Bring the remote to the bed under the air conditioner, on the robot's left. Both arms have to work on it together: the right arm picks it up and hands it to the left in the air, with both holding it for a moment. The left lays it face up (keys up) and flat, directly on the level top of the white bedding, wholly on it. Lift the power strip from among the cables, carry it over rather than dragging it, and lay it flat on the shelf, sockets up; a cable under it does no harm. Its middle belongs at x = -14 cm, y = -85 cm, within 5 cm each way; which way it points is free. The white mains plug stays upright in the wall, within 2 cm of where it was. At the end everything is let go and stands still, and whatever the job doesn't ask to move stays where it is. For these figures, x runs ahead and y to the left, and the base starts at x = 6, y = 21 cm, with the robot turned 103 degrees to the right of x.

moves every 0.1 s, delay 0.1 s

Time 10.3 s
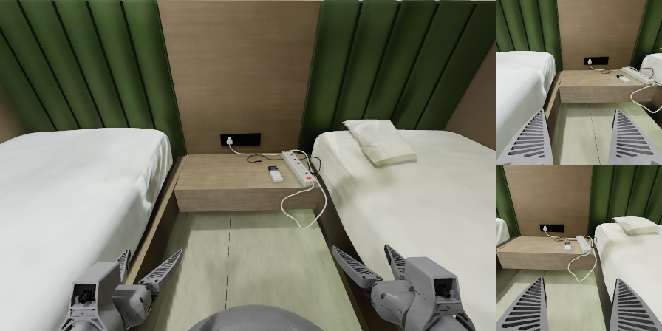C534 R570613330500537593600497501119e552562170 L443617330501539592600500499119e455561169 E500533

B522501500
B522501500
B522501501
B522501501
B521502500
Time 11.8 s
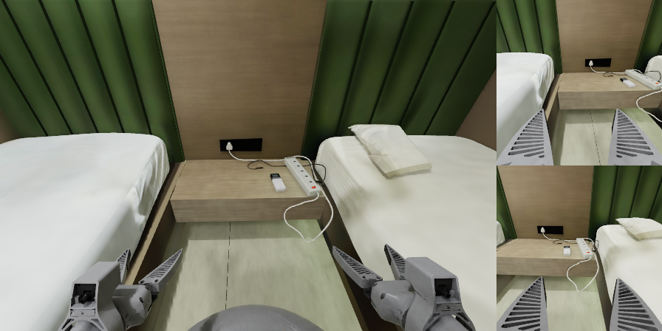C533 R570608327501537593600497500119e550557167 L442611327502539592600500498119e454556166 E500533

B521502501
B521502500
B521502500
B521502501
B522502501
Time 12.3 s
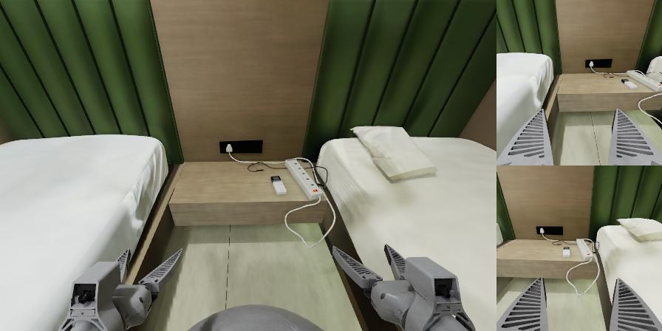C533 R570614326500537593600497501119e553562165 L443617324501539592600500499119e456562163 E500533

B522503501
B522503500
B522503500
B522502500
B522502501
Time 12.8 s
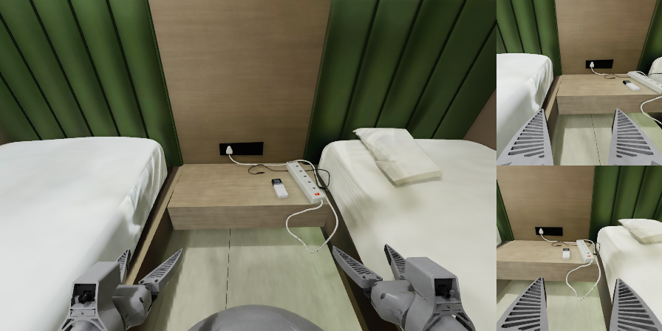C533 R572612328500537593600497501119e554560167 L444615327501539592600500499119e458560165 E500533

B521502501
B521502501
B521502501
B521502500
B522502500
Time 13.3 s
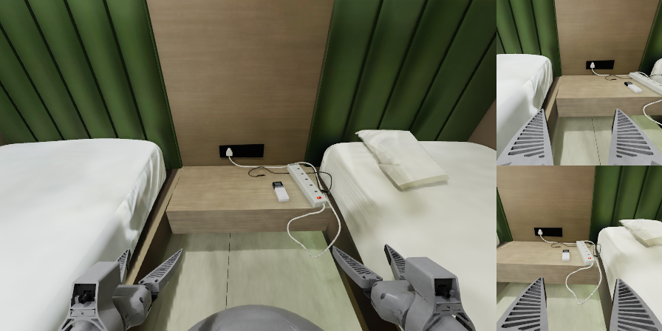C533 R571612328500537593600497501119e552561167 L443615327501539592600500499119e456560166 E500533

B522502501
B522502501
B522502501
B522503500
B522503500
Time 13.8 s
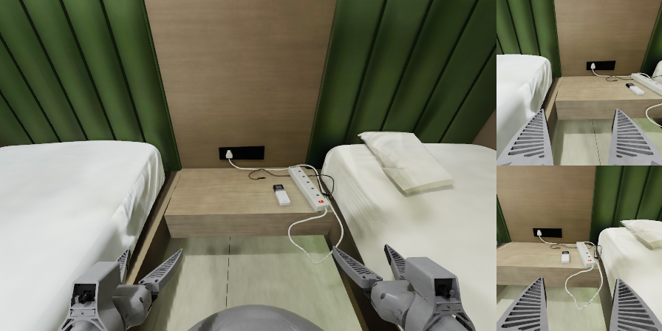C534 R568615328500537593600497501119e550563167 L440618327501539592600500499119e454563165 E500533

B522503501
B522502500
B521502500
B521502501
B521502501
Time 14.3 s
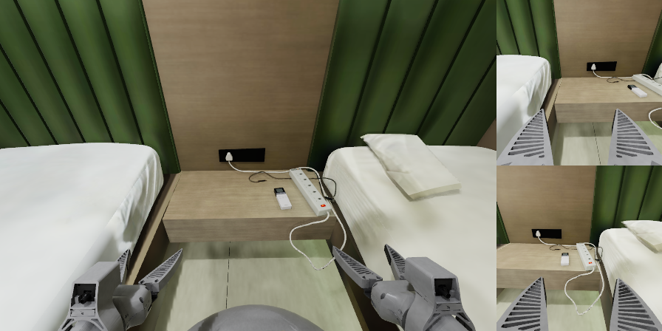C533 R571612328499537593600497502119e554561167 L444615326500539592600500500119e458560165 E500533

B521502501
B522502501
B522502500
B522502500
B522502500
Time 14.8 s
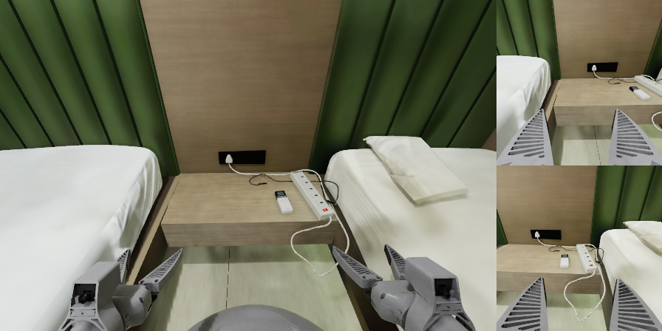C534 R570617332500537593600497501119e552565172 L442620331501539592600500499119e456565170 E500533

B522502501
B522503501
B521503501
B521503500
B521502500
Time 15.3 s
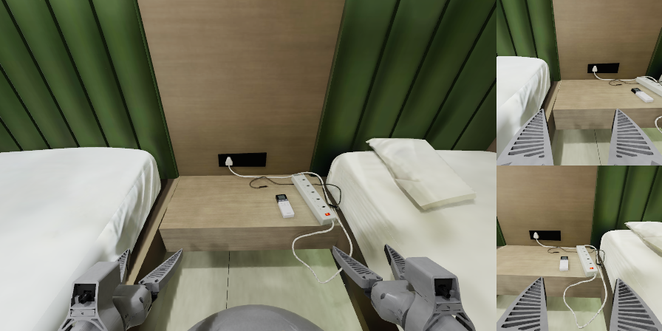C533 R571612330501537593600497501119e552560169 L443615329502539592600500498119e455560168 E500533

B522502501
B522502501
B522502501
B522502500
B522502500
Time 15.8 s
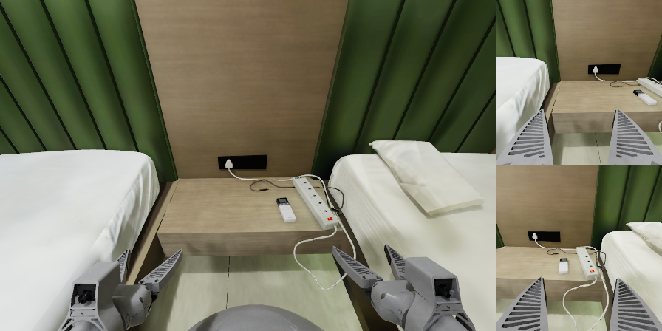C534 R569613324500537593600497502119e551562163 L441617322501539592600500499119e455561161 E500533

B521502501
B521502501
B521502501
B522502500
B522502500
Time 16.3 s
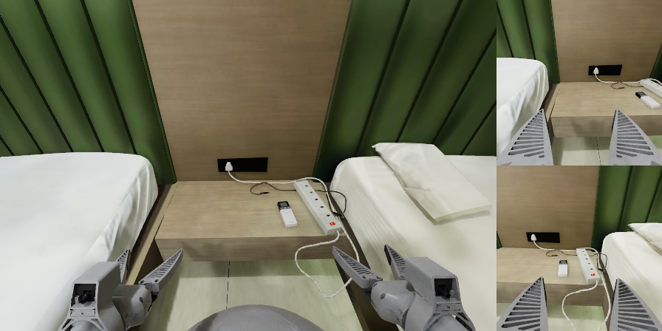C534 R569614328500537593600497501119e551562167 L442617326501539592600500499119e455562165 E500533

B522503501
B522503501
B522503501
B522502500
B522502500
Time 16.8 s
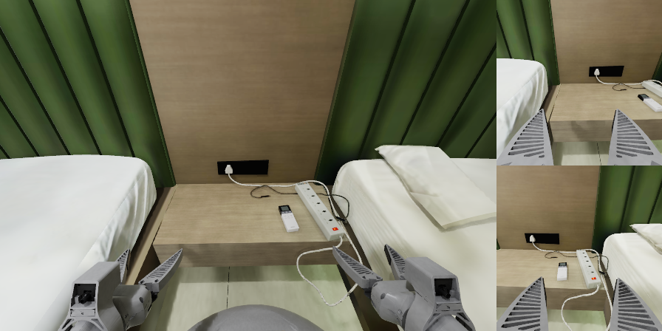C533 R569614327500537593600497501119e551562166 L442617326501539592600500499119e455562165 E500533

B516502500
B511502500
B507502500
hold
hold
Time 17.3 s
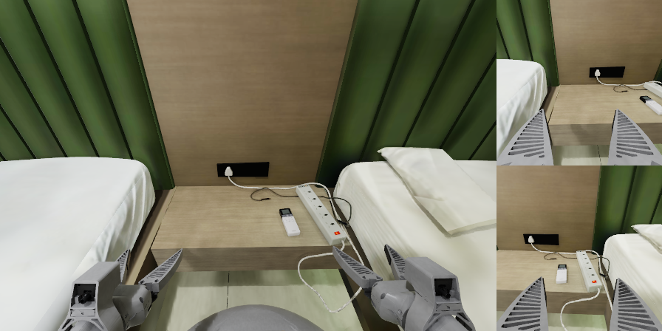C533 R575612332500537593600497501119e557561171 L447615331501539592600500499119e461560169 E500533

hold
hold
hold
R497505507499500500466
R494511514498499500466
R488520528496498500485
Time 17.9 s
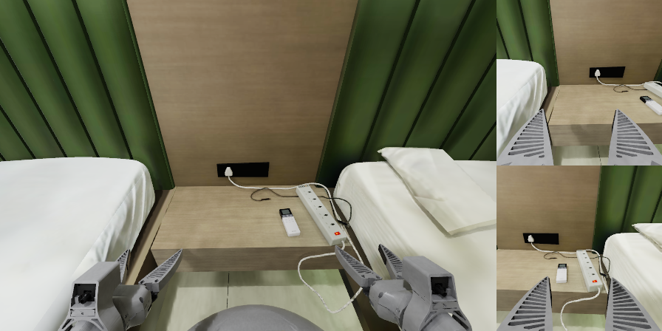C533 R574614334499539592600497502081e558567176 L447615330501539592600500499119e461560169 E500533

R484526538494497500500
R481529548493497500500
R480530553493497499500
R479530556494496499500
R480530556494496499500
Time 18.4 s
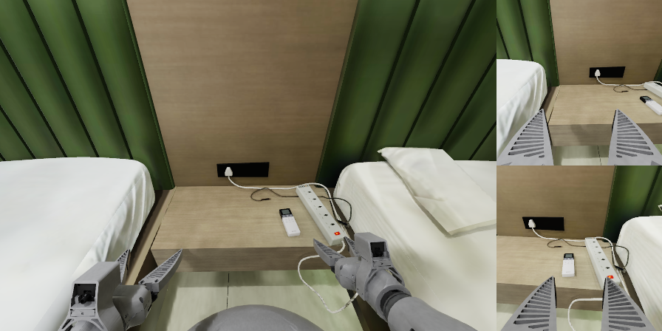C533 R565631352495551586600498507084e561592196 L447615330501539592600500499119e461560169 E500533

R481531555493497499500
R481531555493497500500
R482528552494497500500
R482525548494497500500
R485517536496498500500
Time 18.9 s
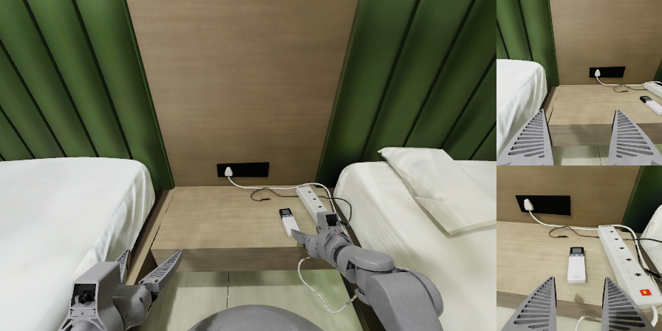C533 R555649376491562578599499513084e561607229 L447615330501539592600500499119e461560169 E500533

R489510526497499500500
R494505513
R498500506
hold
hold
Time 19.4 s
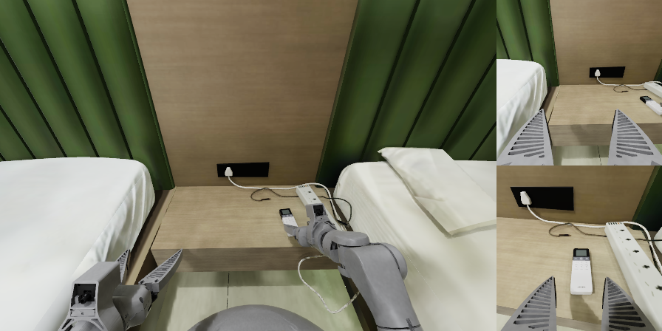C533 R551653385489565575599500514084e560609242 L447615330501539592600500499119e461560169 E500533

hold
R500505505
R500511510
R499517518
R498522523
R498519521
R499515518
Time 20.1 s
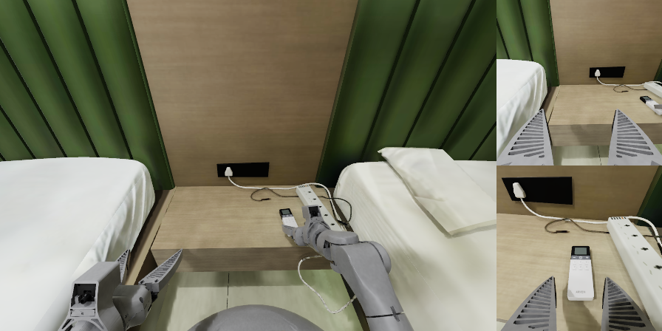C533 R551663392490566575599500514084e559609246 L447615330501539592600500499119e461560169 E500533

R499510514
R499508511
R499505508
R499504507
R499501504
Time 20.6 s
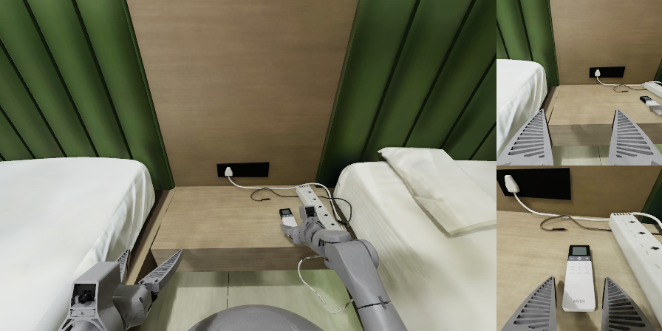C533 R551668397490566575599499514084e559609250 L447615330501539592600500499119e461560169 E500533

R499499502
R499498502
R499498502
R499499501
hold
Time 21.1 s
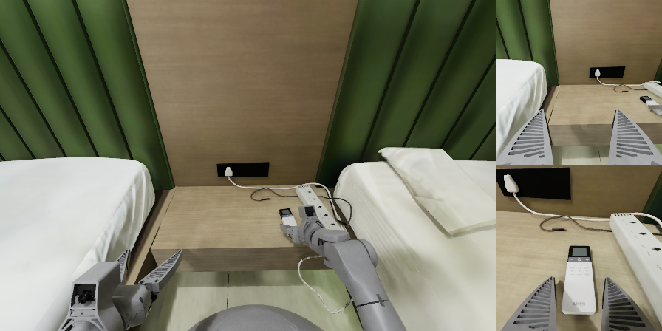C533 R550667397490565575599499514084e559609251 L447615330501539592600500499119e460560169 E500533

hold
hold
hold
R500500500501500500460 L502501503500502501466
R500500500500500500460 L504501505500504502466
R500501499500500500460 L507503510500507503486e466513505
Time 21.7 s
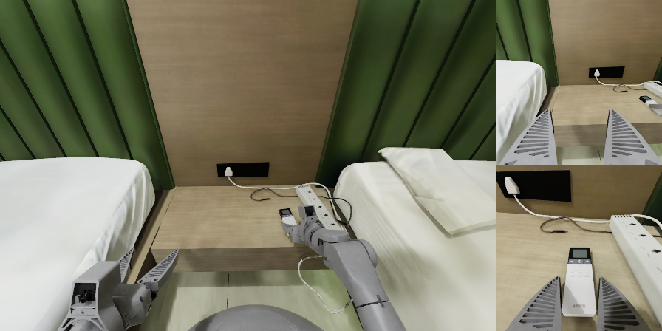C533 R550667398490565576599499514057e559609251 L448615331502538592600500498090e458561170 E500533

R500501499500500500460 L510504514500509504505e458518509
R500501499500500500460 L516504519500513506500
R500501499500500500460 L517503523500515507500
R500492499 L518503525501516507500
R500483499 L518503526501516508500
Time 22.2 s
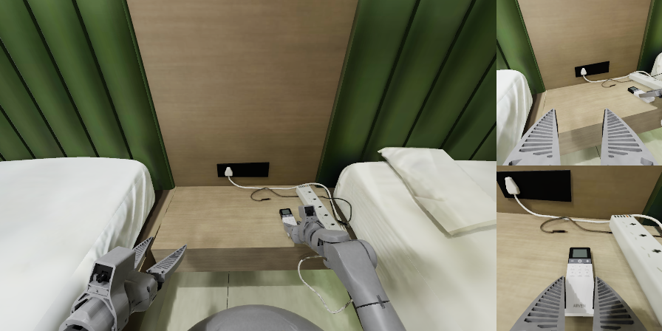C533 R550667398490565576599499514049e559609251 L453617339517540590597510478084e442572177 E500533

R497464501501497499490 L518504526501517508500
R493450502502493498490 L517503527501517508500
R485457503505485497490 L516503527501516508500
R479470502507479496490 L516502527501516508500
R479481500507476494490 L516503527501517508500
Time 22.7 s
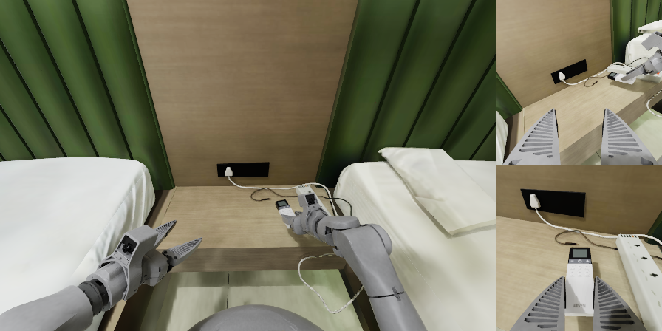C533 R544651396477562575594495533049e569609253 L463621352538543581583523449084e421584198 E500533

R479484501508476494490 L515503527501517508500
R479487501508476494490 L514502527501516509500
R478488500507476494490 L516501527502516509500
R478487501507476494490 L516501527502517508500
R479486502507476495490 L515501528501517508500
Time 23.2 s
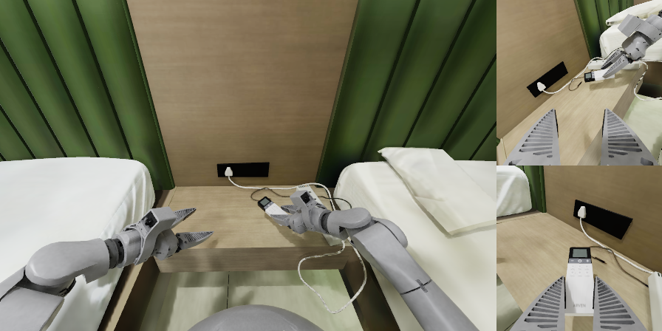C533 R532646394454558568574482565049e588606256 L470623362553549569563532429084e407587220 E500533

R479486502507476495490 L514500528501516509500
R479485502508476495490 L513499529502516509500
R479484503508477495490 L512499529502516508500
R480484503508477494490 L511498530502516508500
R479483504508476495490 L511497530503515508500
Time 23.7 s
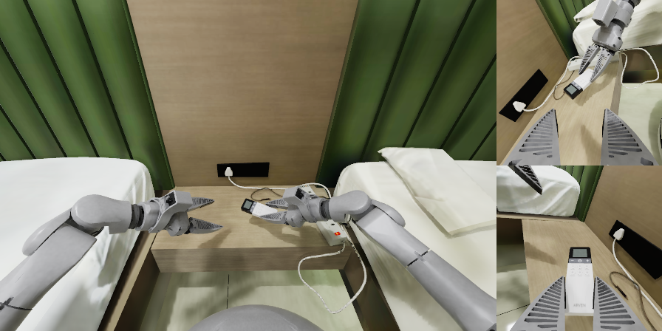C533 R518642392432556547535468588049e597599271 L480628375565558549531539413084e398582251 E500533

R479482505508476495490 L509495531503514508500
R481482505508478495490 L507495527503512507500
R481482505508480496490 L505493525503510506500e500480542
R485485505506486498490 L504495518502507504500e498480531
R489487505504490499490 L500493515502505503500
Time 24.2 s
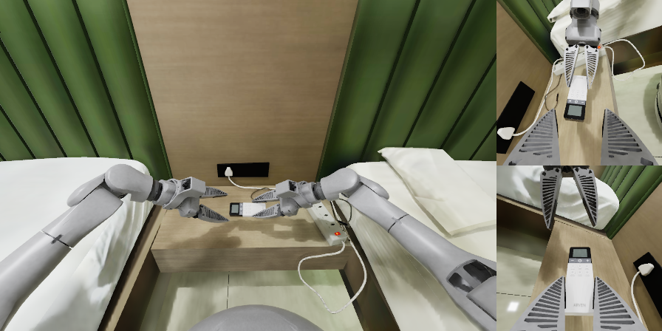C533 R509637392423558527499457590049e595593286 L485629384567564536508542410084e398575271 E500533

R494493502502495499490 L500495509
R498494502 L499496505
R499496501
R499497501
R500497501
